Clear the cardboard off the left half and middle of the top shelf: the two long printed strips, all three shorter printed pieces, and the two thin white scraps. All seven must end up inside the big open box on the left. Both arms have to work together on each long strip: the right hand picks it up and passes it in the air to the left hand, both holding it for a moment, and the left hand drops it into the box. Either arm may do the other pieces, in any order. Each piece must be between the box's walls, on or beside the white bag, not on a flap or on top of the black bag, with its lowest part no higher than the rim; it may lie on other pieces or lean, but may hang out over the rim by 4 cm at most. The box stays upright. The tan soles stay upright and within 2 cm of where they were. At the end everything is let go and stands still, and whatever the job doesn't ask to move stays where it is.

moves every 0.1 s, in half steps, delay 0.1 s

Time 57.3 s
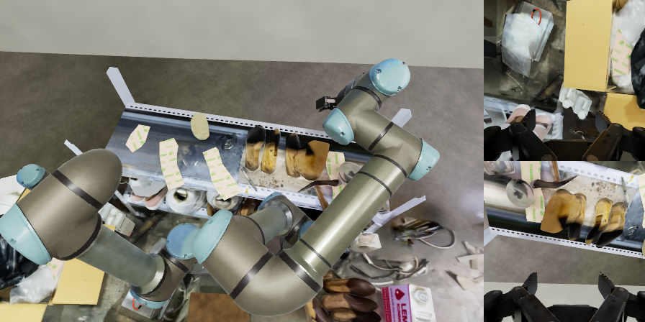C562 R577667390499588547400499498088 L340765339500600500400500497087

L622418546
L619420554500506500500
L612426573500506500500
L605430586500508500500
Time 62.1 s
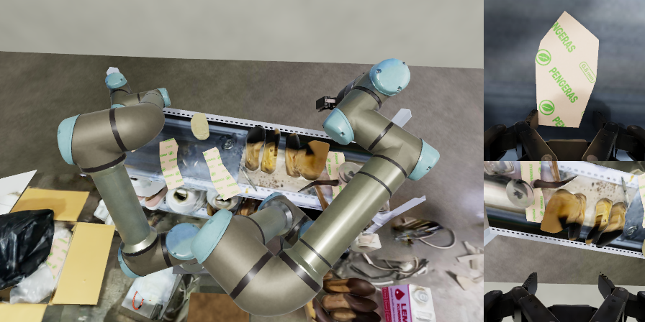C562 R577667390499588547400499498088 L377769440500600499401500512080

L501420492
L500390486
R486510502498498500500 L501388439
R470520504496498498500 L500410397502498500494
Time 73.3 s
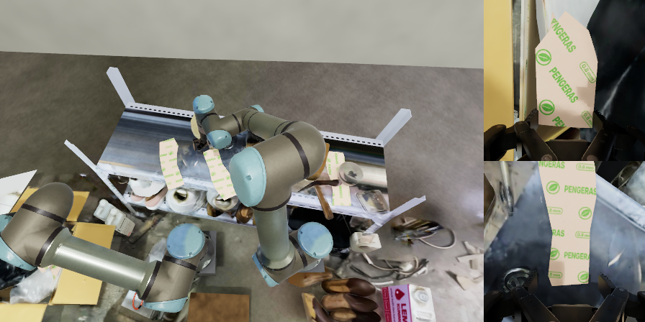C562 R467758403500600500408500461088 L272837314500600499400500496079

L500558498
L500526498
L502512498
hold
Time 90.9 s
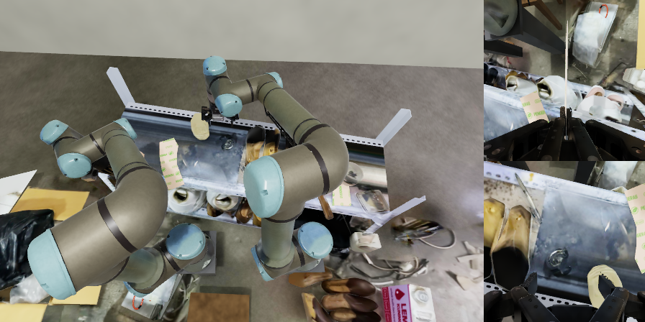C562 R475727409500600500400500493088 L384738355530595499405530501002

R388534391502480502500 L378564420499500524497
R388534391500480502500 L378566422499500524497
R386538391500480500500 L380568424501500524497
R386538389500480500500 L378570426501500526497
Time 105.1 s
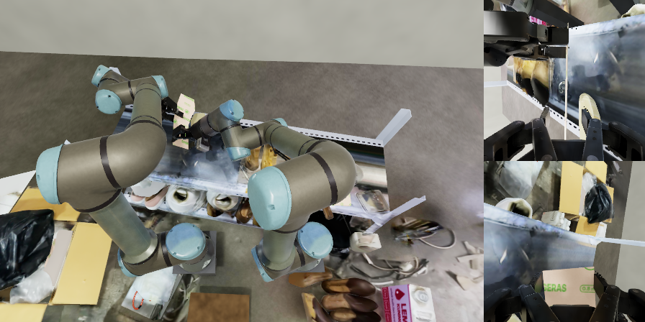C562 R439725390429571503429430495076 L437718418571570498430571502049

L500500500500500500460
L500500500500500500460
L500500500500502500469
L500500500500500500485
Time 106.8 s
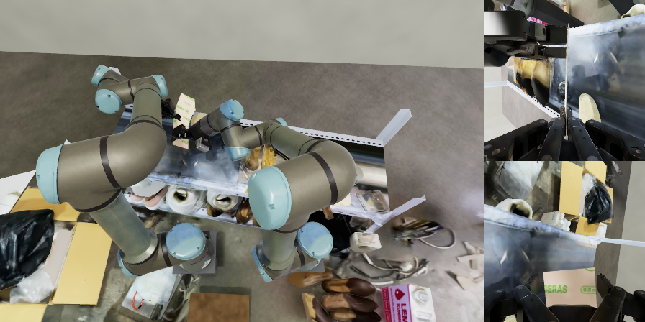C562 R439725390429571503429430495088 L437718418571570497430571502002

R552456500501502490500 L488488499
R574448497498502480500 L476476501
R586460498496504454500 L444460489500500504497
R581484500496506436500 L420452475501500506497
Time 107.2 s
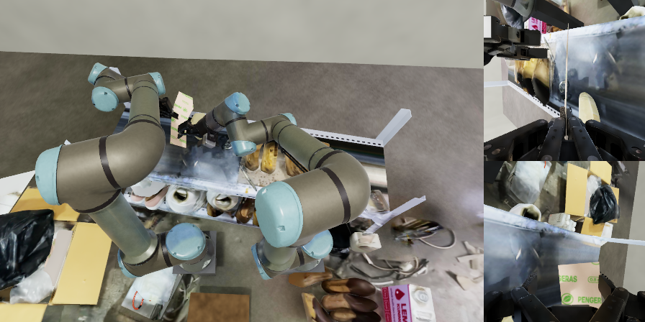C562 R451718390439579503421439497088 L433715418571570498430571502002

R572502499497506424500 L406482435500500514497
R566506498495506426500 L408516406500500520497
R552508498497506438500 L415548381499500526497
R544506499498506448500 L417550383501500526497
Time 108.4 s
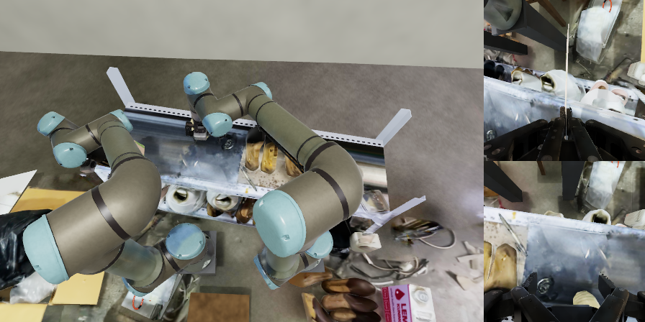C562 R468720389500600500400500504088 L384736361534594499406534501002

L398560404499498526497
L394562408499498526497
L391566412499500526497
L387568417501500526497
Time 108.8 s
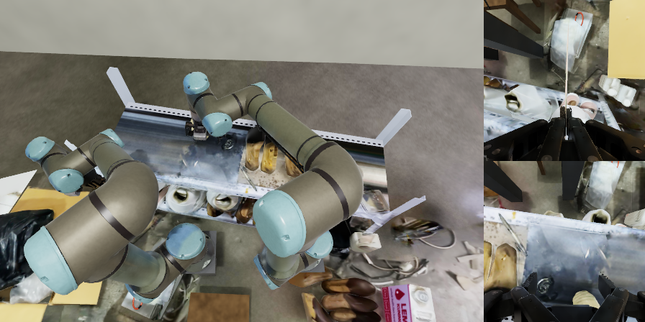C562 R468719389500600500400500504088 L365747344517598499402517500002

L384568423501500524497
L382570428499500524497
L381570432499498524497
L381570432499498524497
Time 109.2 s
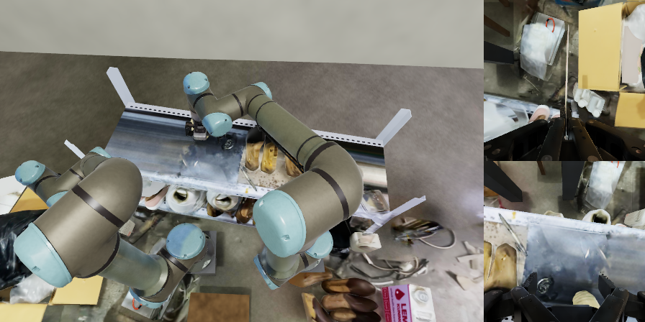C562 R468719389500600500400500504088 L343760331501600499400501500002

L381568432501498524497
L381568432499500524497
L381568432499500526497
L381568434499500526497
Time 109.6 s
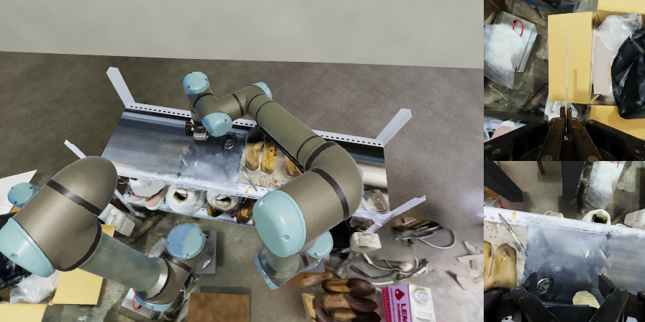C562 R468719389500600500400500504088 L321772318485599499401485500002

L379568432501498526497
L379568432501498524497
L381570434499498524497
L383572435499500524497
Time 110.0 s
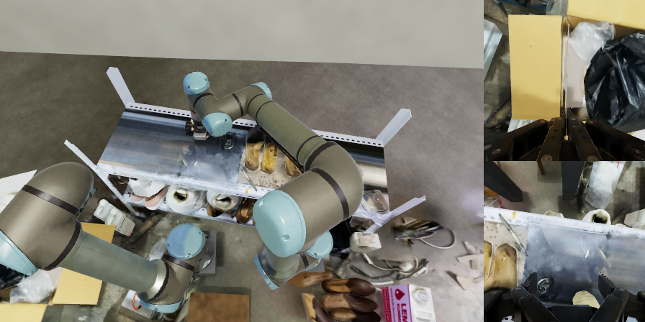C562 R468719389500600500400500504088 L298785306469595500405469499002

L395590444498500520497
L403606451500500516497
L426626471499500510497
L439632481
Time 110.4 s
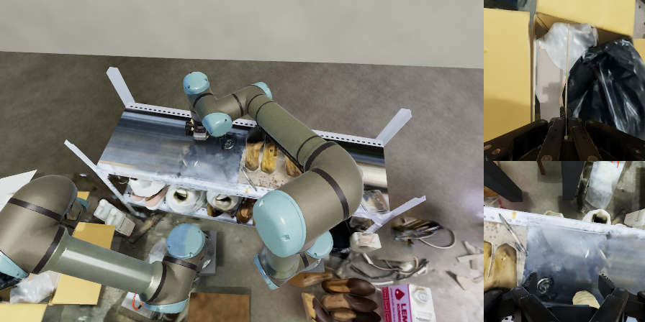C562 R468719389500600500400500504088 L280803297458591499409458499002

L461622495
L469606496
L482574498
L486554498
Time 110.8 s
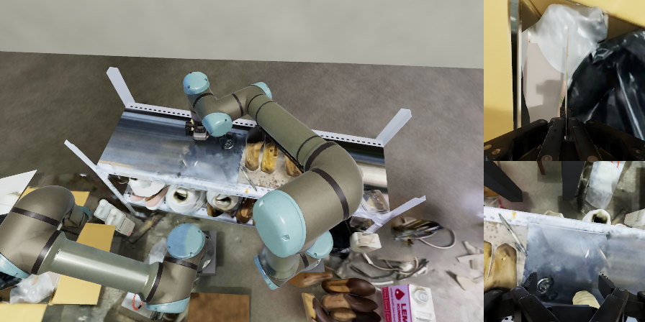C562 R468719389500600500400500504088 L273823296458591499409458499002

L496524498
L500512500
hold
hold
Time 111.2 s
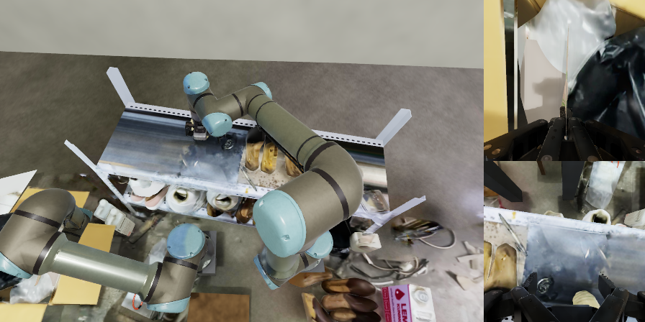C562 R468719389500600500400500504088 L272826296458591499409458499002

hold
L500500500500498500539
L500500500500498500539
L506486501500500500538
L514472502500502500524
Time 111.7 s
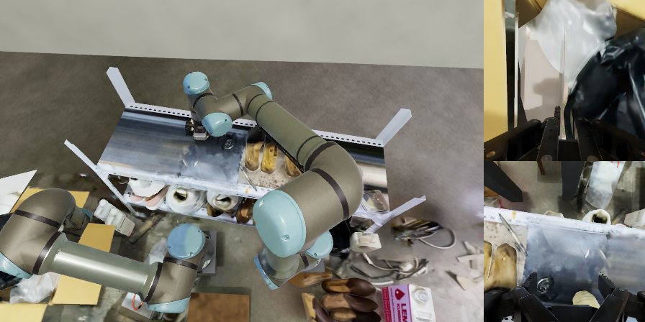C562 R468719389500600500400500504088 L273826296458591499409458498030

L529432503500502500511
L538404501
L549372502502500496500
L551362502501500490500
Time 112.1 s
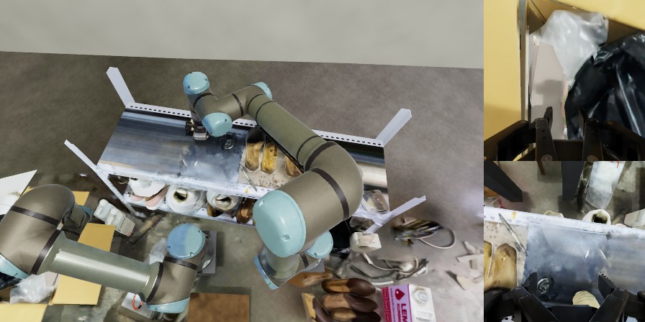C562 R468719389500600500400500504088 L280811296459591499409459499041

L540350501500500470500
L526350501501500456500
L510366499500500450500
L506386497500502452500
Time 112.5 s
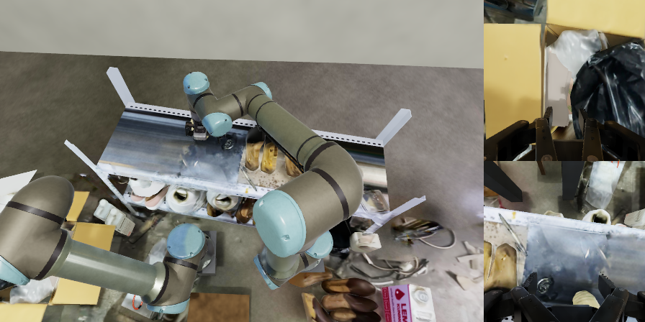C562 R468719389500600500400500504088 L286785296482598500402482499041

L502424498500502464500
L500444498501500476500
L500476498501500490500
L498486498
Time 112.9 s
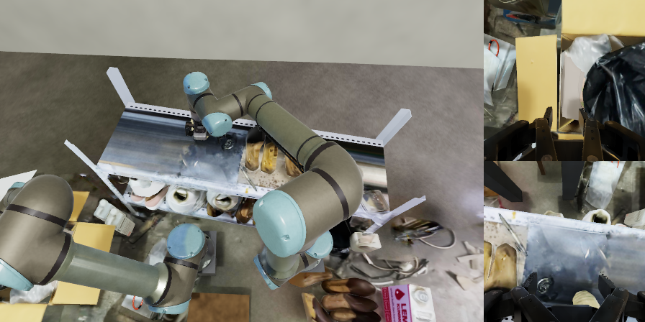C562 R468719389500600500400500504088 L286774296501600500400501499041

hold
hold
hold
hold
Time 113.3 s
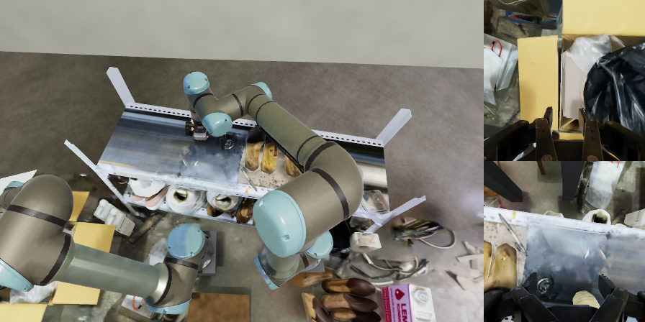C562 R468719389500600500400500504088 L286774296501600500400501499041

hold
hold
hold
hold
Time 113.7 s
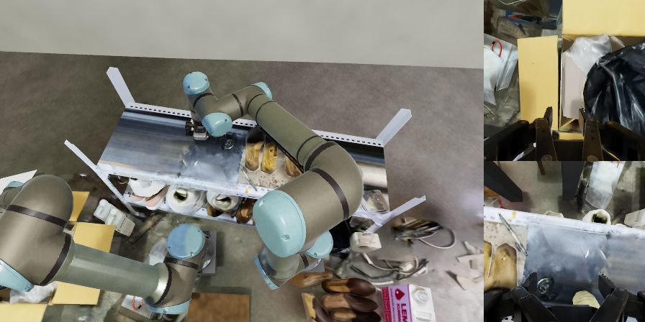C562 R468719389500600500400500504088 L286774296501600500400501499041

hold
hold
hold
hold
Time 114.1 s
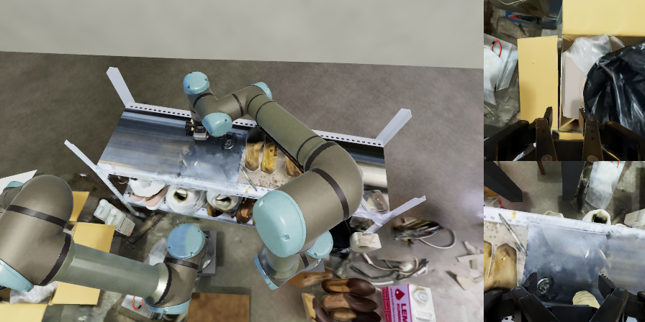C562 R468719389500600500400500504088 L286774296501600500400501499041

hold
hold
hold
hold
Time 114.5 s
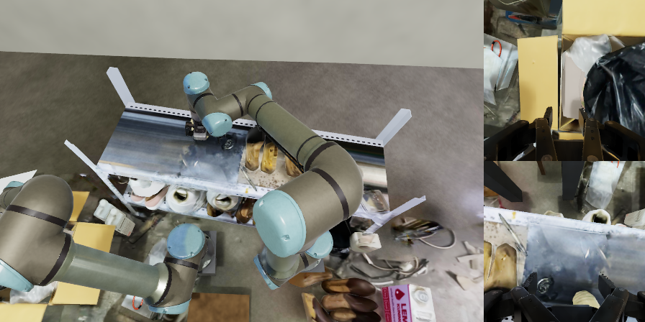C562 R468719389500600500400500504088 L286774296501600500400501499041

done
